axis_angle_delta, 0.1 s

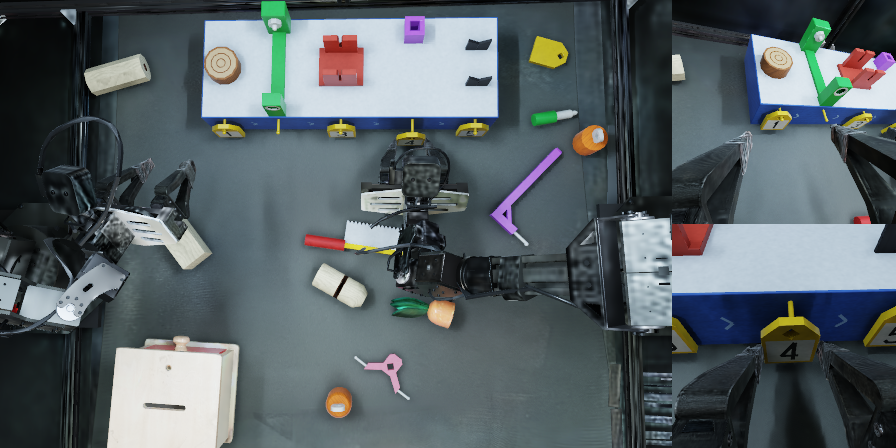R 181 -102 42, 91 -1 -41, -1 -100 -1, 41. L 131 226 168, 83 -30 -46, -13 -92 37, 61. Camera -5 -37 868, 8 6 -99, 0 -100 -6

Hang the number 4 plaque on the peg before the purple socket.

right position: 1.0 0.0 0.3; rotation: 0.11 0.42 0.90 0.1; gripper: 3.1
left position: 0.0 0.0 0.0; rotation: 0.66 0.37 0.66 0.1; gripper: 6.1
